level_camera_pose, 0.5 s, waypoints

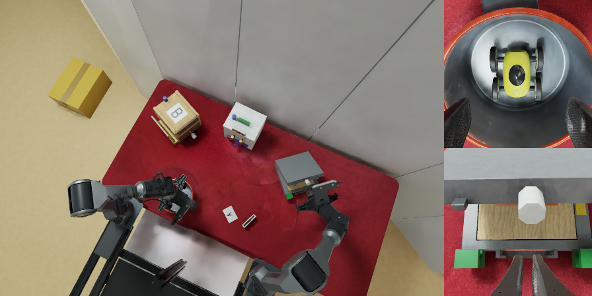R 341 1181 146, -15 81 56, 96 -1 27, 6. L -205 1185 138, 0 100 1, -57 0 -82, 71. Camera 1290, -1 96 27, 100 1 0
R585795286485581556596499527006 L449796284500600501443500418071

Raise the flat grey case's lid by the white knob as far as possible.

R582783301484577561597499526005 L449796285500600500443500418072
